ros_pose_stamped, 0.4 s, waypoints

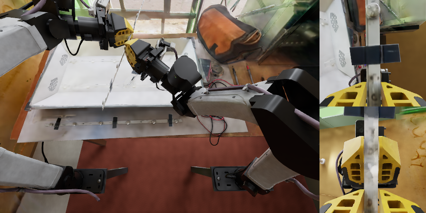R 369 82 267, 57 77 28, 5 31 -95, 14. L 424 85 271, 27 -91 -32, -6 -35 94, 13. Camera 56 -3 563, 39 -1 -92, -1 -100 0
right_pose: {position: {x: 0.3690, y: 0.0820, z: 0.2669}, orientation: {x: -0.556, y: 0.230, z: -0.196, w: 0.774}}
right_gripper: {position: 0.0135}
left_pose: {position: {x: 0.4240, y: 0.0849, z: 0.2709}, orientation: {x: 0.810, y: 0.054, z: 0.132, w: 0.569}}
left_gripper: {position: 0.0133}

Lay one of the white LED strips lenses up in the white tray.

right_pose: {position: {x: 0.3689, y: 0.0820, z: 0.2675}, orientation: {x: -0.553, y: 0.231, z: -0.195, w: 0.776}}
right_gripper: {position: 0.0481}
left_pose: {position: {x: 0.4252, y: 0.0849, z: 0.2692}, orientation: {x: 0.810, y: 0.055, z: 0.131, w: 0.568}}
left_gripper: {position: 0.0000}
